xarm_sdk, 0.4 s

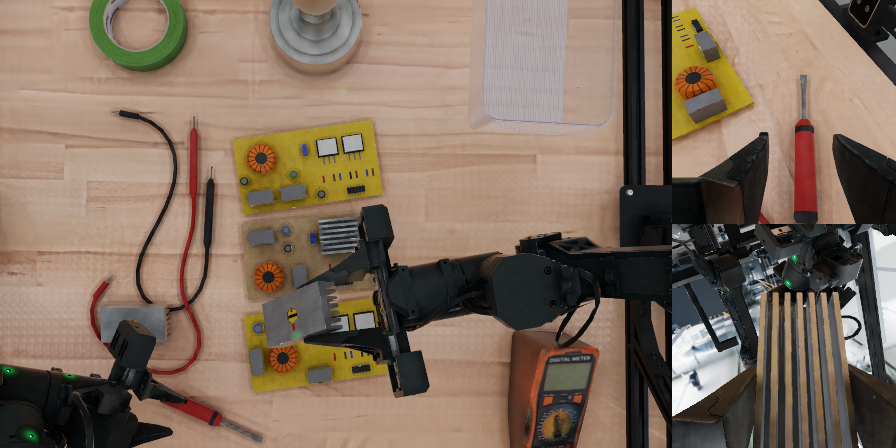R -74 -8 197, -17 98 8, -93 -19 32, 44. L -207 159 77, -31 -72 -62, -92 39 1, 34. Camera -4 -11 704, 3 -4 -100, 1 -100 4
right.set_servo_cartesian([-73.5, -7.7, 196.6, 75.3, 70.9, 175.7])
right.set_gripper_position(469)
left.set_servo_cartesian([-206.8, 158.6, 77.3, 179.0, -51.5, -111.8])
left.set_gripper_position(367)

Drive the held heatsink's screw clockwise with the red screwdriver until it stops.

right.set_servo_cartesian([-73.6, -7.8, 196.7, 75.0, 70.9, 175.4])
right.set_gripper_position(0)
left.set_servo_cartesian([-213.4, 163.9, 71.4, 179.7, -49.8, -114.5])
left.set_gripper_position(357)
